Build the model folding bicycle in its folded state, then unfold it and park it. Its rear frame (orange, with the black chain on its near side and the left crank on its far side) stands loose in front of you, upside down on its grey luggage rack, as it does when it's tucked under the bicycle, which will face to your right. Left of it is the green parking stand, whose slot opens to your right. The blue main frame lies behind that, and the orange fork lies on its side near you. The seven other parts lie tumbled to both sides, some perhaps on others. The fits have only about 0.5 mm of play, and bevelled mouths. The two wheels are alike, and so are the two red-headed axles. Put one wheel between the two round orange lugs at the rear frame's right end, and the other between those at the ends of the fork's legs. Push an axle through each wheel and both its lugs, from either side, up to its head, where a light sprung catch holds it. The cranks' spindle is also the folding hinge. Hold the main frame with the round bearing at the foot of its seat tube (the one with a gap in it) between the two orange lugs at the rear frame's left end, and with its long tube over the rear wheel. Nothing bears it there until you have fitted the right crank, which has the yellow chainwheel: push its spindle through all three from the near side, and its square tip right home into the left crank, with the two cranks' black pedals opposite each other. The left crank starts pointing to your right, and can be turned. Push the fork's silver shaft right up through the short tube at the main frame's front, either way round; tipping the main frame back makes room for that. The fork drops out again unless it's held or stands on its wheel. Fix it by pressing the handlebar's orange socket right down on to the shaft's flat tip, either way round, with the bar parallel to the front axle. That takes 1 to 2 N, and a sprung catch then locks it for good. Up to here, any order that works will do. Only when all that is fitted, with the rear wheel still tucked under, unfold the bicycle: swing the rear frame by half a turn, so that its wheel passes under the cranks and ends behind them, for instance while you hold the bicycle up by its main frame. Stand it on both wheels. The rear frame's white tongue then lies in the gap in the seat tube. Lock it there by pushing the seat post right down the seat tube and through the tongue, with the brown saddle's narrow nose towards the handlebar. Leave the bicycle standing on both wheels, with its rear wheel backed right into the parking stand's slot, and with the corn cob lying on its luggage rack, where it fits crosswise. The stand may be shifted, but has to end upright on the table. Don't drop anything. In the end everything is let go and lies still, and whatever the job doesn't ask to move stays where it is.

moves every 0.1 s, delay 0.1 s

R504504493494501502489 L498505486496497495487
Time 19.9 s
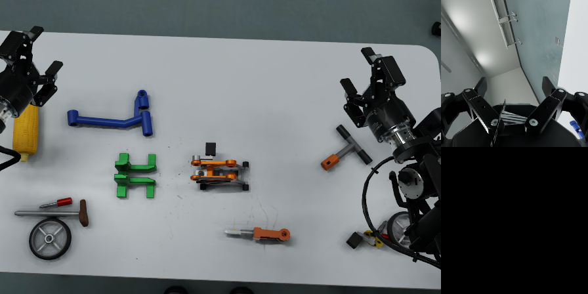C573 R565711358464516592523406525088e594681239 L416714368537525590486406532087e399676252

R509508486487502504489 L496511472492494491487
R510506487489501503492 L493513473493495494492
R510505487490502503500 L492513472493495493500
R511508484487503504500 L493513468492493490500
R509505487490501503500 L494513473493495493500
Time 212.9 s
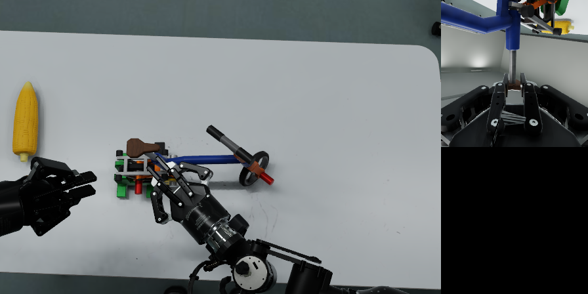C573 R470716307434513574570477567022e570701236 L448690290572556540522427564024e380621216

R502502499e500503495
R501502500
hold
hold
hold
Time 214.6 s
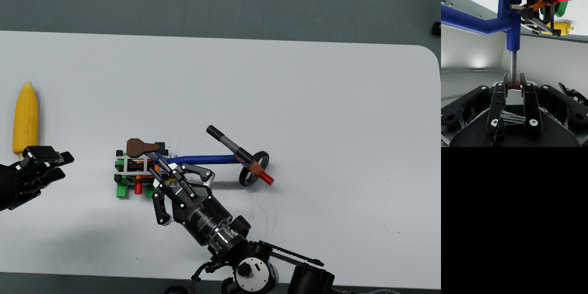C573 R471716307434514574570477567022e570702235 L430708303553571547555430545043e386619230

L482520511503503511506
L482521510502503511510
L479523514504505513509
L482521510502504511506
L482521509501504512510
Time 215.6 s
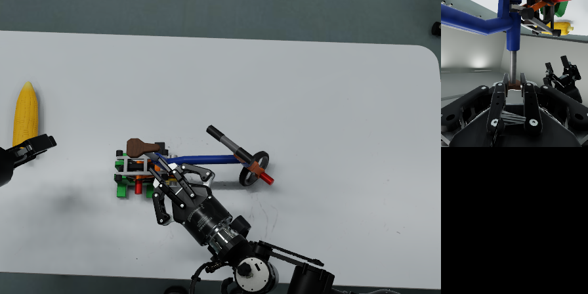C573 R471716307434514574570477567022e570702235 L410727317527582551586456526070e393625246

L484520510500505511500
L479523513501506514500
L482520511501505511500
L483521509499505511500
L481521511499505513500
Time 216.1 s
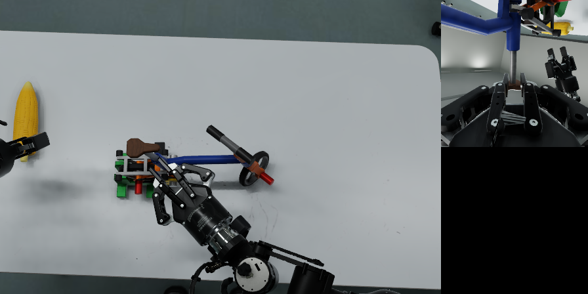C573 R471716307434514574570477567022e570702235 L401737324514584552595474517071e398632255

L483520510499505512500
L491512505500503506500
L492510504500502505500
L490510505499503506500
L491510505499503506500
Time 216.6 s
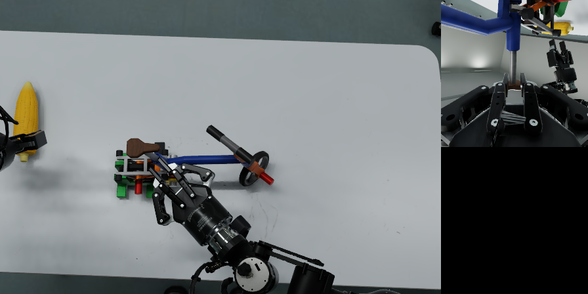C573 R471716307434514574570477567022e570702235 L394744329504586551599488511071e402638259

L493508504500502505500
L494507503500502504500
L494506502499501504500
L494506502499501503500
L495506503500502503500
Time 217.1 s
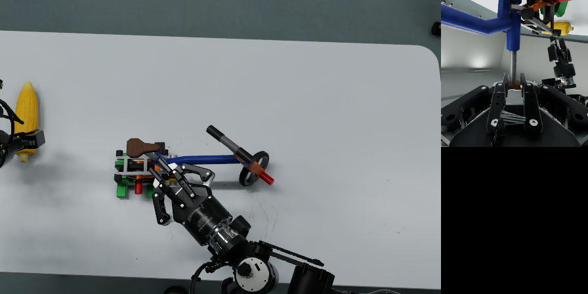C573 R471716307434514574570477567022e570702235 L391747331500586551600496508071e404642262

L495506502500502504500
L497504501
L498501500
hold
hold
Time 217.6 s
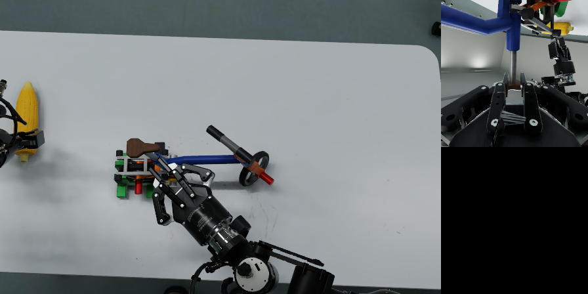C573 R471716307434514574570477567022e570702235 L390748332497586551600499506071e405645262

hold
L499507502
L498513504
L500515503
L501513502
L501510502
L501508502
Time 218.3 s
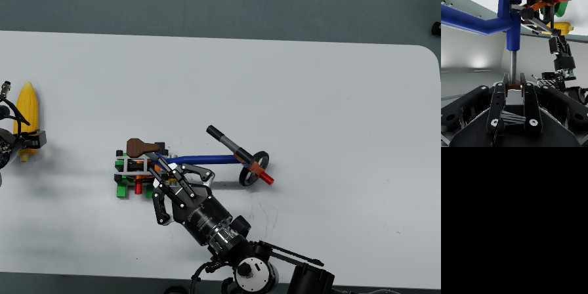C573 R471716307434514574570477567022e570702235 L389753333497586551600500506071e406651263

L501508502
L501508502
L501507501
L501505501
L502503501
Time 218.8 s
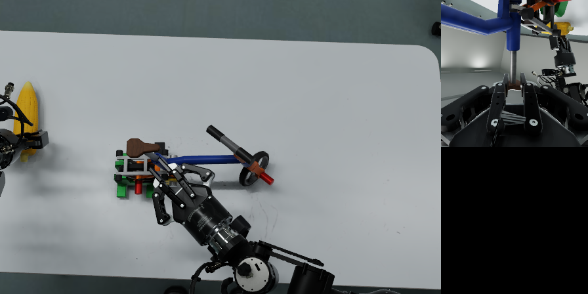C573 R471716307434514574570477567022e570702235 L389757334497586551600500506071e407655263

L502502501500500499462
L501501500500500499462
L500500500500499499474
L501500500500499499483
L500500500500500500484
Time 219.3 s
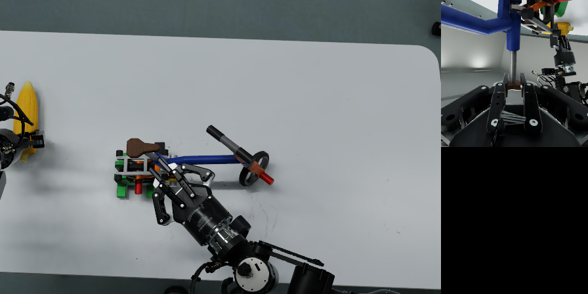C573 R471716307434514574570477567022e570702235 L389757335497586551600499506050e407654263

L500500500500500500484
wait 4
R512481501499505498500 L508480496502501498490
R524462503499509496500 L517459493504503497490
R528462503500507497500 L522457495506503496490
R529475503500505498500e511501489 L527468495507502496490
R530481504500506498500e510503486 L529478490506502496490
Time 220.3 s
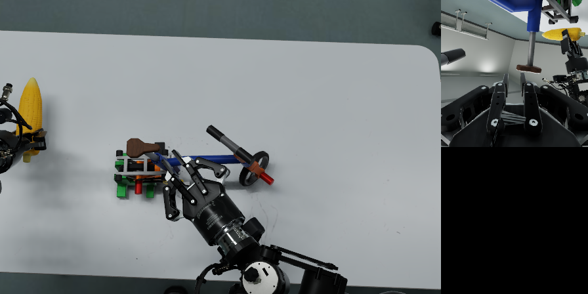C573 R480705308442518580575474561022e573701234 L397746331503583555600494503050e404642262

R520490502500504499500 L519485494504502497490
R521492502500503498500 L519487494503502498490
R529492503499504498500 L525485491503502499490
R534490504500505498500 L532483489503502498490
R524494503500503498500e510499489 L521487494503501499490
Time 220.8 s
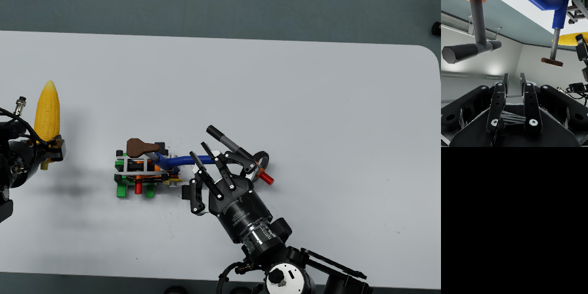C573 R492699309448520583579473556022e578701230 L408740326509580559599490499050e403634259

R524496503500503498500e510499488 L521489493
R529496503499504498500 L527488491501501499490e501489496
R534496504499504498500 L535486489e502489497
R524497503 L522489494502501499490
R525499503500502498500 L522490493501501500490
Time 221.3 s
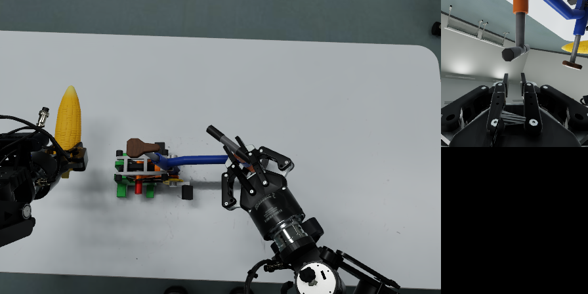C573 R507696310455522586581470550022e586698224 L423734320511578561599488497050e405627258

R530499503500503498500 L528490490
R535498504500504497500 L537489488499501501490
R524500502499503498500 L525492492
R524500502500503498500 L525493493499501502490
R530501503500503498500 L528494490498499503490
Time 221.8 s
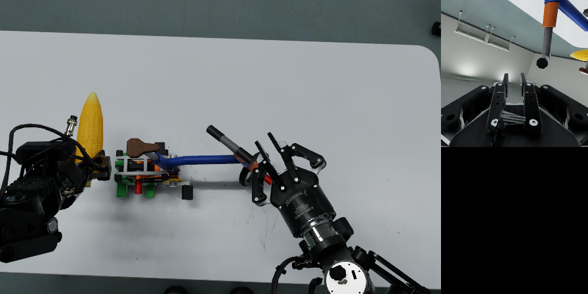C573 R521695312460524588583468546022e594692219 L435730314509579560599490498050e410624259

R535502504499504497500 L537493487497501503490
R524502502499503498500 L525495491498501502490
R524502502500502498500e516481492 L525497492497500503490
R530504503500503498500e518476490 L529500489494498505490
R537505505499504497500 L537500487493500506490
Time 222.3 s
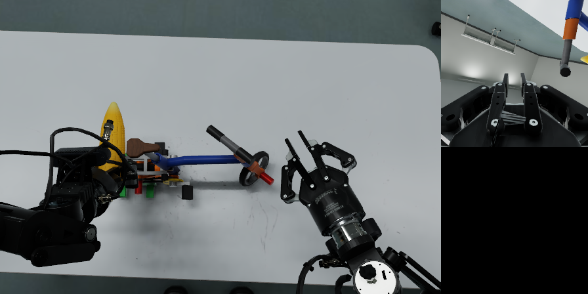C573 R535696313465525590584466542022e602685213 L448729308503583555600495502050e420621262

R525504502499503498500 L524499493496500504490
R526505503500503497500 L511499499e523493500
R532507503499504498500 Le519491498
R538510504499505497500 L502497503
R522507502499503498500 L502497503
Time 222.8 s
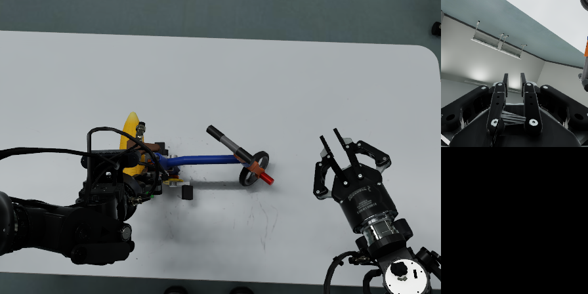C573 R550698314471527592586464537022e607676208 L456729305499587550600500502050e431619263

R522508502499503497500 L501498502
R529510503499503497500 L501498502
R537514504499505497500 Le510496498
R523509502499503498500 Le510496498
R520512501499503498500
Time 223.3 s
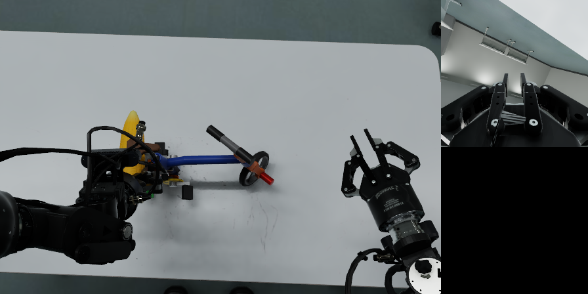C573 R564703315478529593586461532022e609671204 L456729305499586551600500502050e433618262

R526516503499505497500
R529520503499506497500
R518512502499503498500
R511514501499503499500
R509515501499503498500
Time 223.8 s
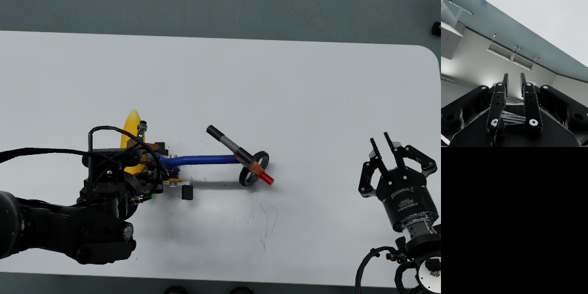C573 R575709316486531594587458527022e609671202 L456729305499586551600500502050e434618262

R508515500499503499500
R507511501500503499500
R505509501
R503508501500502500500
R503506501
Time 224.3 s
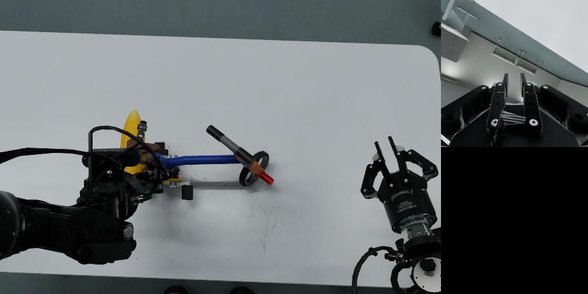C573 R578716317491532594587456523022e608674202 L456729305499586551600500502050e434617262

R503506501500501499500
R504506501
R503506500500502499500
R501503500
hold
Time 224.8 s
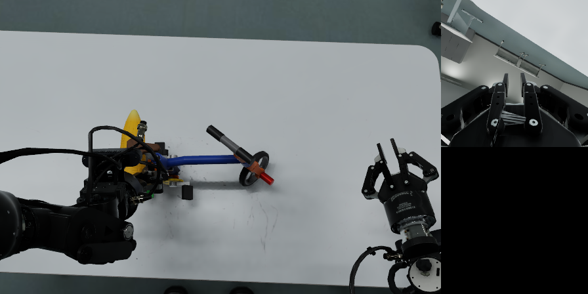C573 R580719317494533594587455521022e607676202 L456729305499586551600500502050e434617262

hold
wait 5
L501504499
L501508499501500499490
L501510499
L501510498
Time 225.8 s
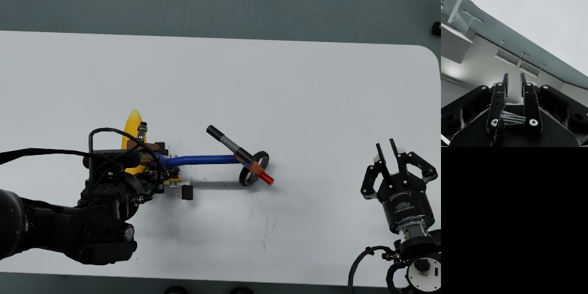C573 R580719317494533594587455521022e607676202 L456730305500586552600499502050e434619263

L501506499
L501504499
L502504500
L502504499
L503504499
